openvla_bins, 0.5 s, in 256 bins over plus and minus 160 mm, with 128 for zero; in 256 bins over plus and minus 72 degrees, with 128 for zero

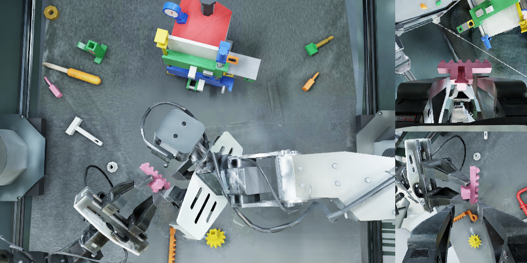R -42 86 463, -64 17 75, 45 -71 54, 29. L -76 96 501, 72 -69 6, -62 -68 -39, 24. Camera 719, -1 -8 -100

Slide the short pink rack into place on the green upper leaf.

121 129 136 128 128 128 126 128 128 127 128 128 128 0
